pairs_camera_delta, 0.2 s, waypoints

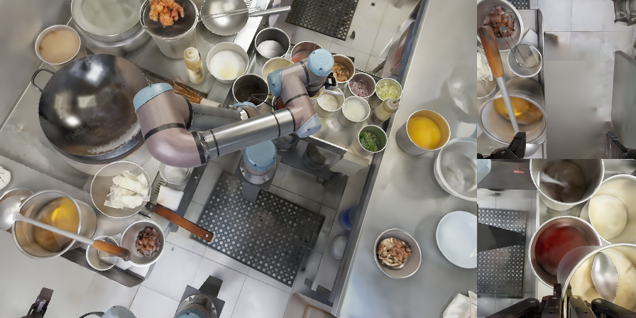R 247 -228 1219, 3 18 98, 38 -91 16, 6. L -528 396 822, -43 4 90, -38 89 -23, 88. Camera 1338, 0 -25 -97

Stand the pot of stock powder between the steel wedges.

R: position x=-98 y=-50 z=+12 rotation rx=+0.0 ry=-0.1 rz=+0.0 grip=-6 | L: grip=+1
